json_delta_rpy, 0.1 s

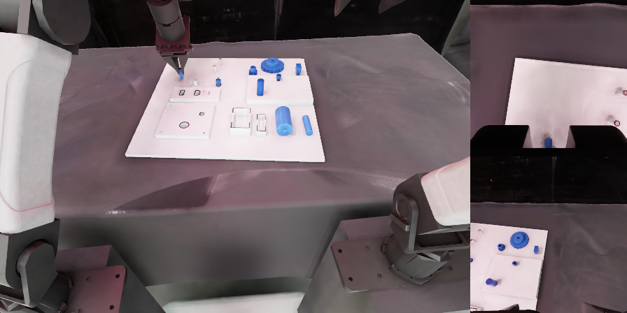R 336 -255 217, 75 -1 -66, -1 -100 0, 74. L 505 83 36, 49 -3 -87, -6 -100 0, 6. Camera -137 -2 393, 68 -5 -73, -10 -99 -3

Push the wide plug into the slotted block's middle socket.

{"left": {"position": {"x": -3.3, "y": 0.5, "z": 20.6}, "rotation": {"roll": 0.2, "pitch": -0.1, "yaw": -0.2}, "grip": 0.00}}
